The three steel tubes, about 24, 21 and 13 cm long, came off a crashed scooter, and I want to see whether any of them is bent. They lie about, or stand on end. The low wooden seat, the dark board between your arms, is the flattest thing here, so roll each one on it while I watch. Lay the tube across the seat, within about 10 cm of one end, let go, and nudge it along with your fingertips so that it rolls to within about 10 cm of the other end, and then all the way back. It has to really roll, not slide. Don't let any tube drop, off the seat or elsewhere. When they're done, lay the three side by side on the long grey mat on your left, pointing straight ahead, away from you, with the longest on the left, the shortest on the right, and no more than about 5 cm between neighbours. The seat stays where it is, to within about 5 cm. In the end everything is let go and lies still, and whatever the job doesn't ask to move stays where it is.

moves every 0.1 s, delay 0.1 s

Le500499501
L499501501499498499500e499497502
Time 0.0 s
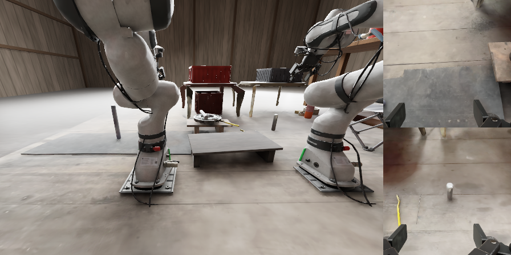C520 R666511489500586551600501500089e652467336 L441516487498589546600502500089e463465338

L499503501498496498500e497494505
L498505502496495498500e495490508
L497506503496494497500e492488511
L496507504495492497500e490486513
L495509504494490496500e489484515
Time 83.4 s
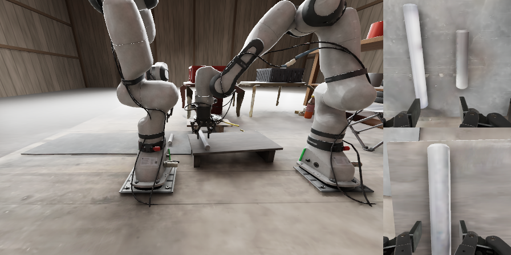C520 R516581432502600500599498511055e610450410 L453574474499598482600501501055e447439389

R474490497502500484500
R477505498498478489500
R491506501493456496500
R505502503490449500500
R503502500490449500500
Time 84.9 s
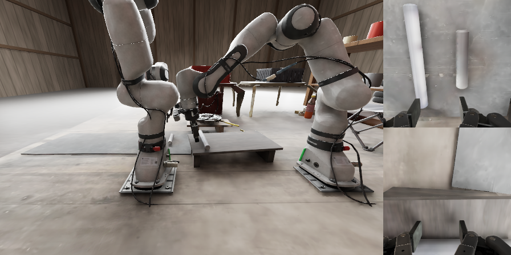C520 R507585431517598501489501599055e599459417 L453574474499598482600501501055e447439389

R529504502 L506499498500502500500
R535504502 L511499497499504500500
R540505502 L515499495499504500500
R539506501 L515498495500504500500
R537504502 L515498495500504500500
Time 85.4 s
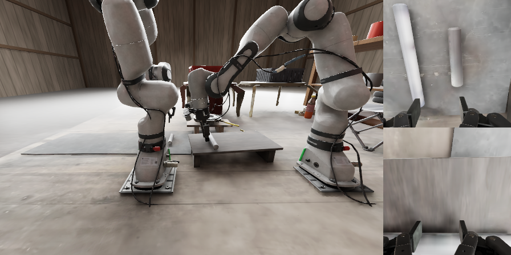C520 R523585433517598502489500599055e609451415 L458574473497598481600502495055e447439389

R536504502 L516498494500504499500
R537504502 L515499495500504499500
R536504501 L515499495500504499500
R537503502 L515499495500504500500
R538503502 L515498495499504500500
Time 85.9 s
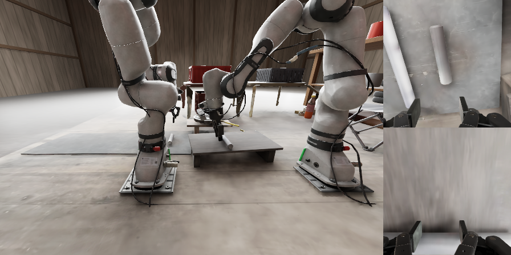C520 R540585435517599502489500599055e619445411 L465574472496598481599501487055e447439388

R538504502 L515498494499504500500
R537504502 L515498495500504499500
R536504502 L515498495500504499500
R537503503 L515498494500504500500
R536503502 L515499494500504500500
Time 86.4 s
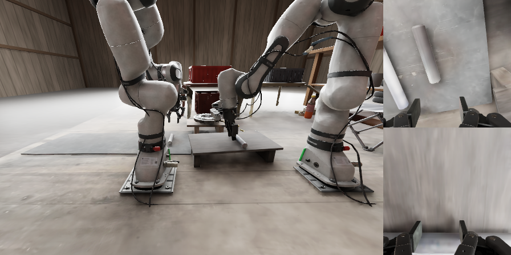C520 R558585437517598502489500599055e631441406 L472573470495598481598501479055e447439388

R537503502 L515499495500504500500
R537504502 L515499495499504499500
R537503503 L515498495499504499500
R535503503 L515498495499504500500
R531503502 L515499496500504500500
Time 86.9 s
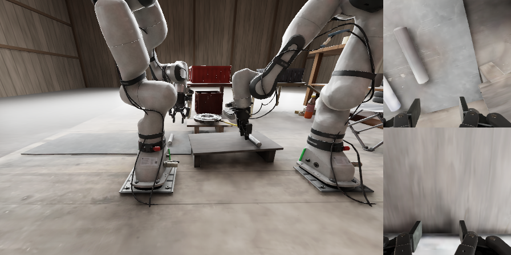C520 R578585439517598501489500599055e644438399 L480573467493598481596501471055e448439389

R524503501 L515499496500504500500
R521503501 L515499496500504500500
R514502501 L515499496499504500500
R511502501 L515499495499504500500
R504488500 L509499497
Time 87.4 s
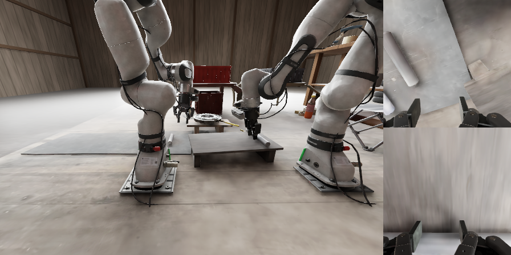C520 R587585440517599501489501599055e652438394 L488573465491598481593502463055e448439390

R500477499 L503499498
R498478498
R499485497
R501489499
R500484500
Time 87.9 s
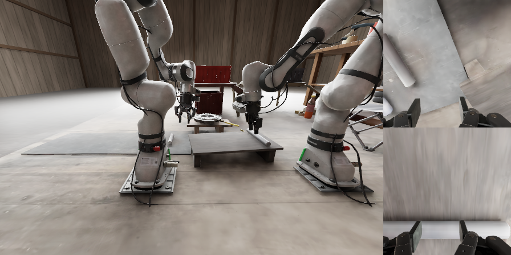C520 R587575440517599502489500599055e659439390 L488573465491598481593501463055e449439390

R501487498
R501493498
R500495499
R500494499
R500494498
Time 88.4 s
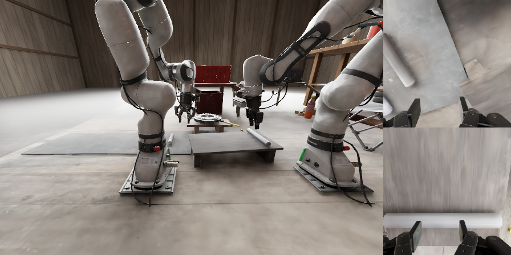C520 R587570440517599502489500599055e663440387 L488572465491598481593501463055e449439390

R500495498
R500495499
hold
hold
R500503498
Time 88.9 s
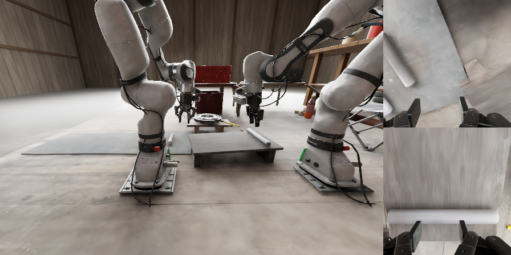C520 R587567440517599502489500599055e665440386 L488572465491598481593501463055e449439390

R500503498
R500502499
hold
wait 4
R502499509500505501500e498499501
R509497532501518503500e496499504
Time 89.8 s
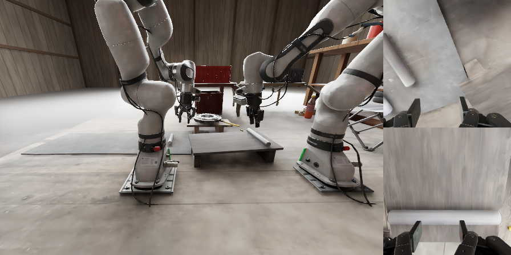C520 R587567440516599501490501600055e665440386 L488572465491598481593501463055e449439390

R524493562501534505500e494498508
R545491586502545506500e494497512
R570492595503553506500e497498513
R593494590504557505500e501499511
R610497574504555503500e503500508
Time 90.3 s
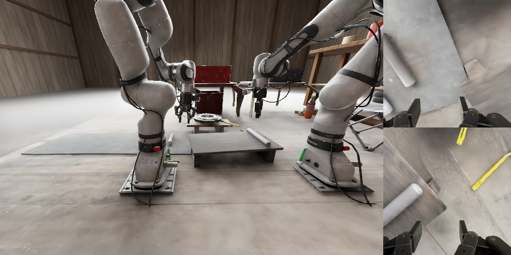C520 R616564482502600496572501569055e663440390 L488572465491598481593501463055e449439390

R611498552504549502500e504500505
R594500530503539500500e505501503
R558501513502523500500e504500502
R519501504500508499500e501500502
hold
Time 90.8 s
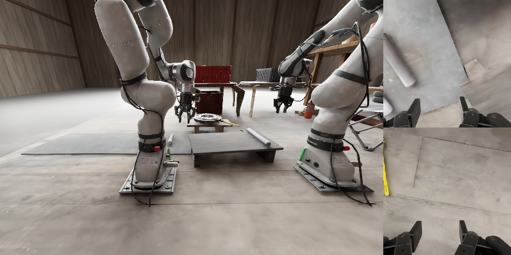C520 R656563497499600501598501518054e665440392 L488572465491598481593501463055e449439390

hold
hold
hold
hold
hold
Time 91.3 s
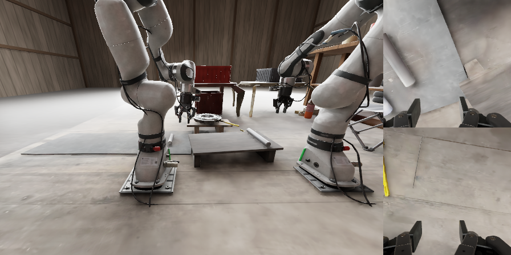C520 R655564497499600500599501517054e665440392 L488572465491598481593501463055e449439390

L504499503e502500503
L514496509500505500500e506499511
L531492517501511501500e513497522
L549490522501515503500e523497534
L565490523501519503500e531499540
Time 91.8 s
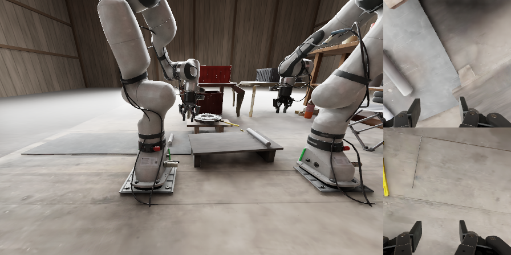C520 R656564497500600500599500517054e665440392 L500570470488598485587503450055e455439397

L579491520501523503500e539503542
L592494511501525502500e546507540
L603497498501526502500e552512536
L608501485500526501500e556517531
L607506472499526500500e558522524
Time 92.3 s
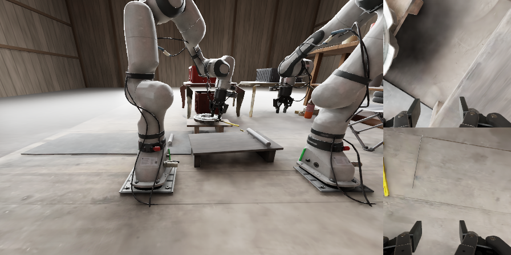C520 R656563497500600500599500517054e665440392 L544567472482598493558505419055e473442412

L601510460499524500500e558525515
L590511453499522500500e553527508
L576511452498519500500e546526503
L561511455498515500500e538524499
L543510465499511500500e528519498
